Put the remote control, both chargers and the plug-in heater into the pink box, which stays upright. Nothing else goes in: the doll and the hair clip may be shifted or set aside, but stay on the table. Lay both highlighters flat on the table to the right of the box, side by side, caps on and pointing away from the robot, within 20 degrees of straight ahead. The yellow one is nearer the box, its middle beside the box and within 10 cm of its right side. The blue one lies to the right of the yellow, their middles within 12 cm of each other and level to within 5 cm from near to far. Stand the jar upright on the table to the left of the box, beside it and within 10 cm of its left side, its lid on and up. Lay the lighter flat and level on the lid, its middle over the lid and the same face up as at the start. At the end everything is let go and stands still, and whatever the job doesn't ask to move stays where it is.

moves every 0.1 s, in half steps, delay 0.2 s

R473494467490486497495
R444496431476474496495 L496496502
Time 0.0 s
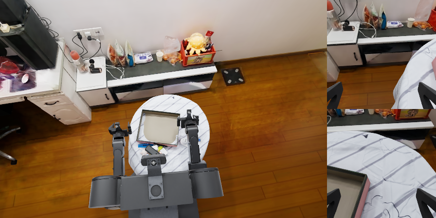C565 R536781371490561579599502511099e558780261 L423785359491537592600503509099e423779238

R427482415476466494490 L496498502
R424488405475466492494 L496498502
R424490405475464492491
R420492405476464494494
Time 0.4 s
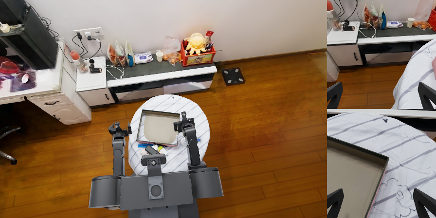C565 R522779354477576561594502533087e558780260 L423785359491537592600503509099e423779238

R422496407477464492490
R418502402473464492494e624456591
R416502402473464490491e693396702
R440508402478454474494e674350776
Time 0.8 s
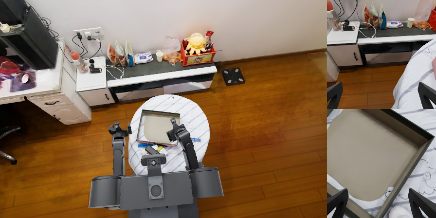C565 R505779336467586539586510551074e567774271 L423785359491537592600503509099e423779238

R429510391474450476490e574346780
R416524364466448475494e486360752
R428534363465448469492e435378715
R439534374471450467495e402400674
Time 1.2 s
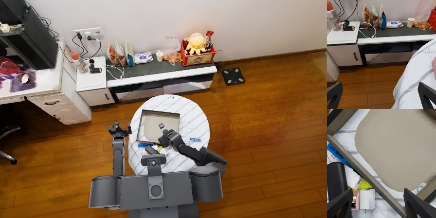C565 R492778324465591523574512566063e578760300 L423785359491537592600503509099e423779238

R464522425486466479500
R477508468497484494500
R507512493
R508512495
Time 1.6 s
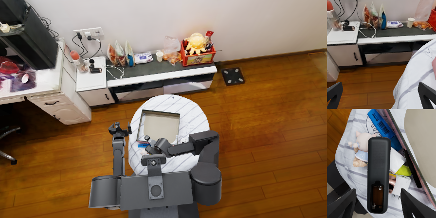C565 R483780309474596505559512580058e567746323 L423785359491537592600503509099e423779238

R508510495
R508510495
R506508499
R502506500
R502504500
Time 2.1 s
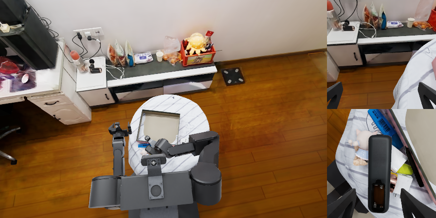C565 R484781309475597503559513580058e567747323 L423785359491537592600503509099e423779238

hold
hold
hold
hold
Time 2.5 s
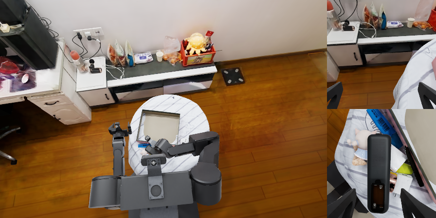C565 R484782309475597504560512579058e568748322 L423785359491537592600503509099e423779238

R498524496500502500507
R499546492500502500507
R501552490498502496505e496502500
R500540496e491488515
R496524504
R489518511
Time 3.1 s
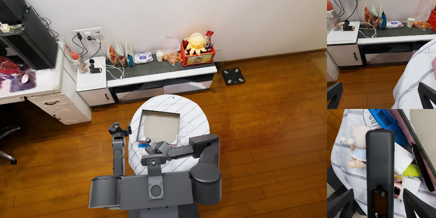C565 R484791306476597503561513578065e568750320 L423785359491537592600503509099e423779238

R490522505e487488515
R490524501e486488517
R490520505
R483518507
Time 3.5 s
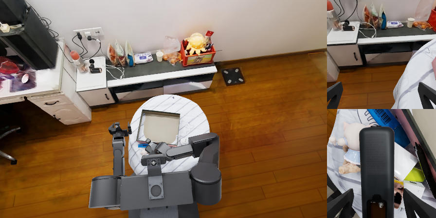C565 R484796307477597503562512578065e567749322 L423785359491537592600503509099e423779238

R486510503
R488500499e489494509
R488496497
R488494495
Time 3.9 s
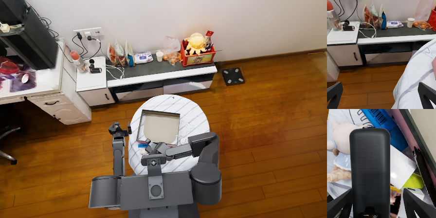C565 R484799308477597504562511577065e566748322 L423785359491537592600503509099e423779238

R488492499
R488492499
R490494501
R494496501
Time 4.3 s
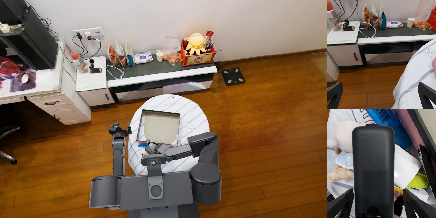C565 R483799308477597504562512578065e566748322 L423785359491537592600503509099e423779238

hold
hold
hold
hold
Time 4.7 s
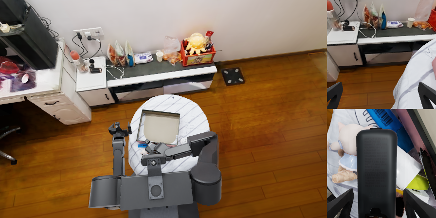C565 R482798308476597504561512578065e565748323 L423785359491537592600503509099e423779238

R500498500500500502460
R500498500500500502460
R502500500500500500460
R502500500500500500460
R502500502500500500460
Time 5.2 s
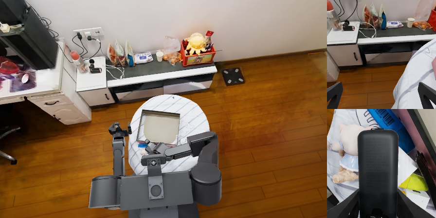C565 R482798308476597504561512578045e565748323 L423785359491537592600503509099e423779238

R502500502500500500460
R502476500
R502450500
R496432504
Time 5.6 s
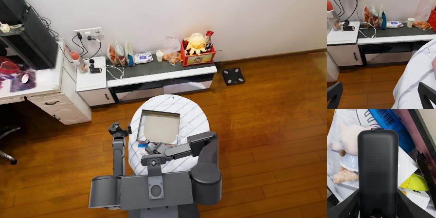C565 R483797307478597503562512577045e564746325 L423785359491537592600503509099e423779238

R490430501504496504490e476452544
R488456497504496504490e477466532
R488478495504494504490
R497496494
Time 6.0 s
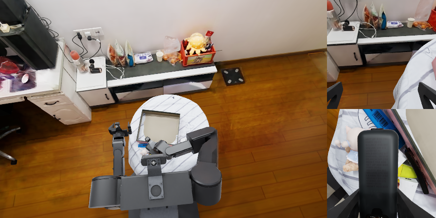C565 R483787309477597504562511578045e563742328 L423785359491537592600503509099e423779238

R499502490
R499502490
R499502490
R499502492
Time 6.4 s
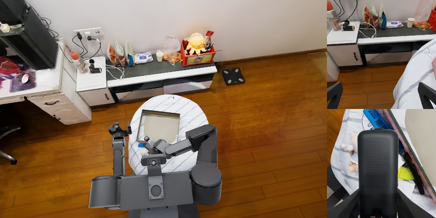C565 R482786309476597505562511578045e562740330 L423785359491537592600503509099e423779238

R498500496
hold
hold
R503500536
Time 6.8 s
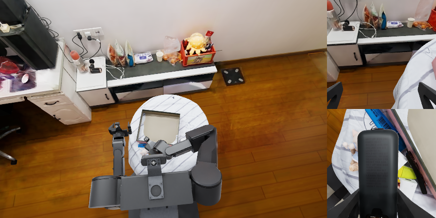C565 R482786309476597505561512578045e563740330 L423785359491537592600503509099e423779238

R507500575502500502490
R523502630504508502490
R534506658506512499490
R531500675510514499490e549442514
R525498669508510501490
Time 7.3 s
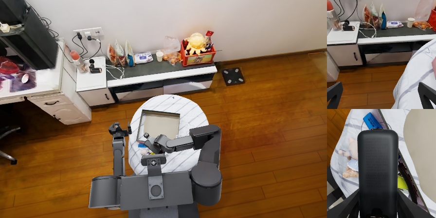C565 R483787326471596502556515581045e570735330 L423785359491537592600503509099e423779238

R531498667508510501490
R537500670506514501490
R535518650506514499490
R531534629506512499490
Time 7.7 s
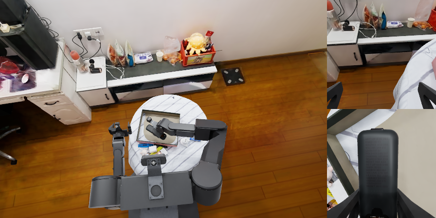C565 R485787352468595506556514582045e575728332 L423785359491537592600503509099e423779238

R524554574502510498490e488520495
R511562539500510498490e485534491
R499562510
R500566498
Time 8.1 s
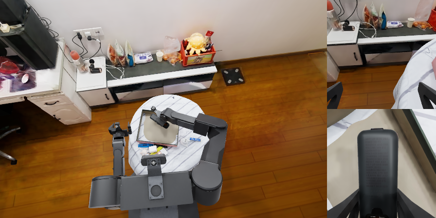C565 R489794366468594511559511580045e574728333 L423785359491537592600503509099e423779238

R507548507
R509538511
R505522508
R503512506
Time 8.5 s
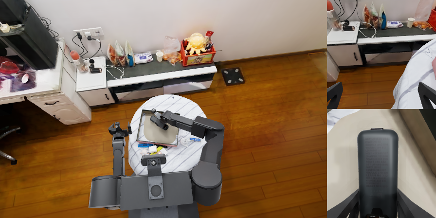C565 R489804365468594510560512579045e572733331 L423785359491537592600503509099e423779238

R501502506
R501502506
R501502506
R501502506
R501500506500500500520
R502500504500500500520
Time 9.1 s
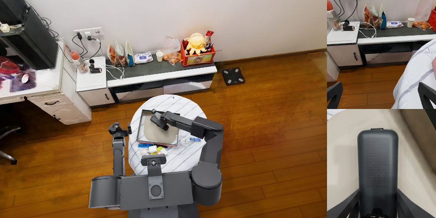C565 R489805365469595510560512579045e571733331 L423785359491537592600503509099e423779238

R502498504500500500519
hold
hold
hold
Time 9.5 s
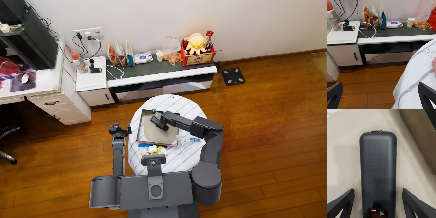C565 R489805366469595509560512579063e571733331 L423785359491537592600503509099e423779238

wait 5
R506480499
R512460497
R513436493
R522416502
R543408486502498498500
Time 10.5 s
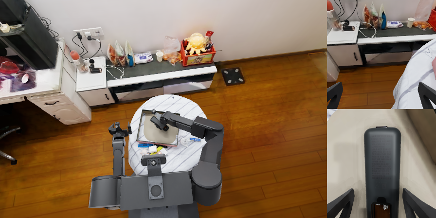C565 R490802363470595507560513579063e574731331 L423785359491537592600503509099e423779238

R562412461501494494500
R582444431499490488505e583470465
R591472420499488484505e582476457
R594488412499486484506
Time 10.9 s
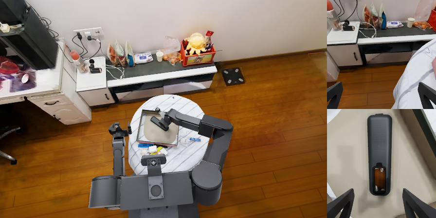C565 R504787356478597506558508581066e587724327 L423785359491537592600503509099e423779238

R599500402496486482500
R603504399492486479505
R599500402494486479500
R584498417495488484500
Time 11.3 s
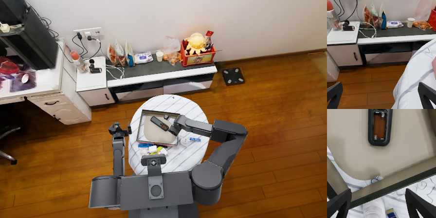C565 R521786343489599503553503585072e599719320 L423785359491537592600503509099e423779238

R571500424495490488500
R538500455497492492500e523474484
R514498475e508482499
R501496492
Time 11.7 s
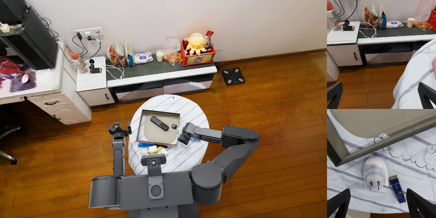C565 R536788329500600500548500588073e608715314 L423785359491537592600503509099e423779238

R496490500
R496492498
R496492500
R498494500
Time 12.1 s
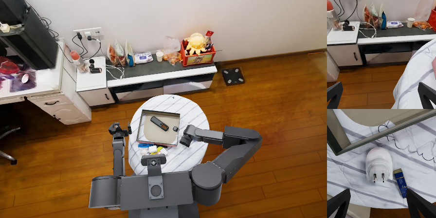C565 R536788329501600500547500588073e608714314 L423785359491537592600503509099e423779238

hold
hold
hold
hold
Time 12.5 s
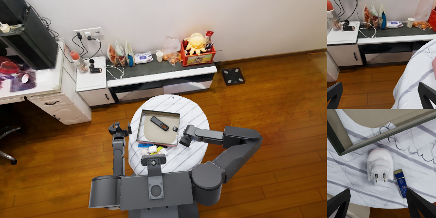C565 R536787329500600500547500588073e608714314 L423785359491537592600503509099e423779238

R500530502500496502500
R500562502500490502500
R512584503498496496500
R511590493497500494500
R507582493496500496500
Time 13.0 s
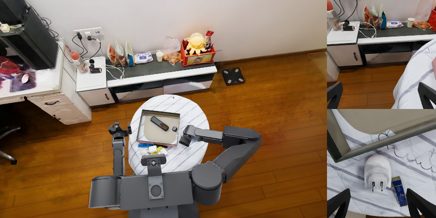C565 R535793331497600502543499590073e607715314 L423785359491537592600503509099e423779238

R507574495
R508548497
R509526493
R505514494
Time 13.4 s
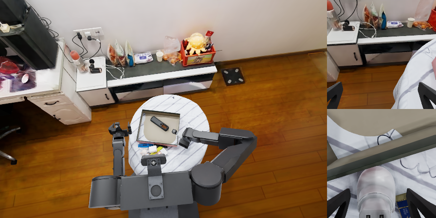C565 R535805331498600501544500590073e604720315 L423785359491537592600503509099e423779238

R505512494
R505512494
R503510494
R500506496
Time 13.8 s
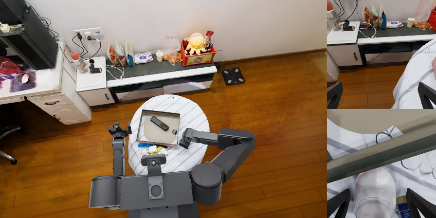C565 R535805331498600501544500590073e604721315 L423785359491537592600503509099e423779238

hold
hold
hold
R500502500500500498460
R500500500500500498460
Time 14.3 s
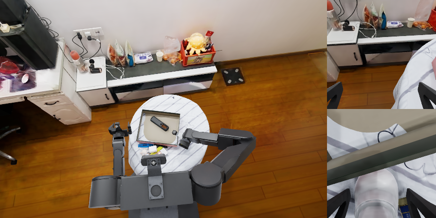C565 R536806330499600501543500590066e604722315 L423785359491537592600503509099e423779238

R500500500500500500460
R500500500500500500460
R500500500500500500460
R500500500500500500460
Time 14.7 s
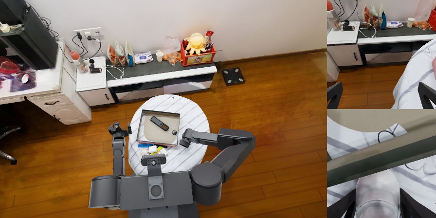C565 R535806330499600501543500590053e604722315 L423785359491537592600503509099e423779238

R500476500
R500452500
R496416502
R497392510
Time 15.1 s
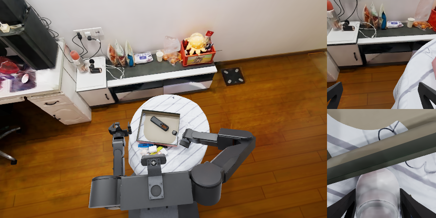C565 R536805328501600498543501590053e604720315 L423785359491537592600503509099e423779238

R498396518508500505490
R495414512506500505490
R498450504
R499472508
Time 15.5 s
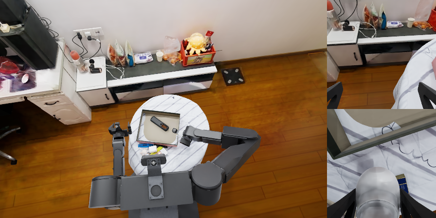C565 R536789328501600498543501590053e607715314 L423785359491537592600503509099e423779238

R501486506
R503486506
R503486506
R503486506
R501490506
